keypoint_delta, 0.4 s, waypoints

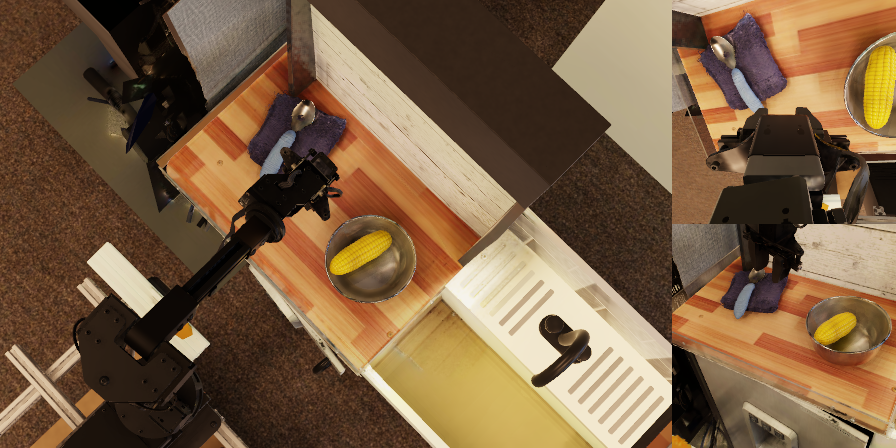R -45 1059 241, -7 98 19, 53 20 -82, 30. Camera 1163, 0 98 18, 100 0 0

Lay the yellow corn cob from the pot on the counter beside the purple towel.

R586522442462497488478500465
